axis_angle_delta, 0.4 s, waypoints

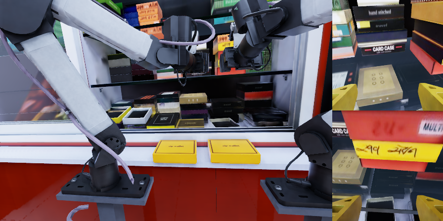R 290 -129 27, 95 4 -31, 4 -100 1, 55. L 308 14 47, 98 -19 -5, -19 -98 -3, 62. Camera -307 18 14, 96 17 -21, 16 -98 -8

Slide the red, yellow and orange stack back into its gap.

right position: 1.2 -0.2 0.5; rotation: -0.22 -0.07 -0.97 2.0; gripper: 5.5
left position: -0.3 1.3 1.7; rotation: -0.29 -0.84 -0.45 9.3; gripper: 6.2
